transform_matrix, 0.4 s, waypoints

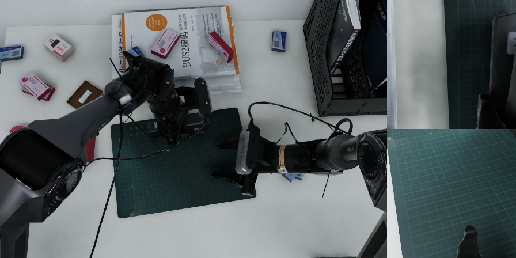R 257 -80 38, 17 82 -54, 98 -20 1, 60. L 336 14 36, 0 -16 -99, -100 -9 2, 33. Camera -3 -10 854, 38 -2 -93, -3 -100 0
right matrix: 0.099 0.980 0.171 0.257 0.535 -0.197 0.821 -0.080 0.839 0.010 -0.544 0.038; gripper: 0.060
left matrix: 0.093 -0.996 -0.005 0.336 -0.983 -0.091 -0.159 0.014 0.158 0.020 -0.987 0.036; gripper: 0.033

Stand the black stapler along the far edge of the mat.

right matrix: 0.087 0.981 0.173 0.257 0.537 -0.193 0.821 -0.081 0.839 0.021 -0.544 0.039
left matrix: 0.099 -0.995 0.015 0.342 -0.980 -0.100 -0.173 0.014 0.174 0.002 -0.985 0.038; gripper: 0.022
